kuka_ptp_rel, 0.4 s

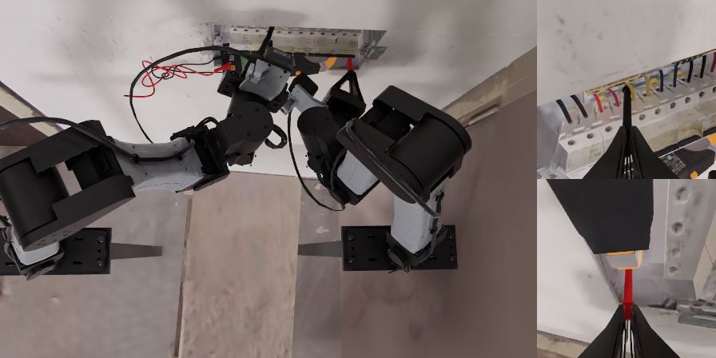R joints 42 116 15 69 58 -58, 309 -221 24, 90 -33 -28, 23 -17 96, 8. L joints -64 112 50 51 -48 2, 318 -58 140, 95 -27 -14, -29 -94 -18, 6. Camera -2 3 918, 14 -8 -99, -1 -100 8

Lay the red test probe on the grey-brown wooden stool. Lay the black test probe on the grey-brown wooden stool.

R: PTP_REL {A1 8.77, A2 -14.41, A3 -4.85, A4 -20.35, A5 7.18, A6 11.71}
R: GRIP(0.0)
L: PTP_REL {A1 -6.15, A2 -7.03, A3 -7.95, A4 -1.08, A5 -5.92, A6 -2.28}
L: GRIP(0.0)
